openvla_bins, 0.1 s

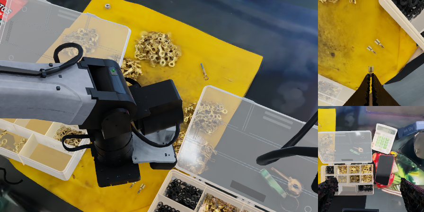R 237 89 454, 25 12 96, 86 43 -27, 94. L -72 118 735, -3 54 84, 19 83 -52, 6. Camera 739, -1 -53 -85

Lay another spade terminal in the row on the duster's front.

128 128 128 128 128 128 255 128 129 129 128 108 96 0
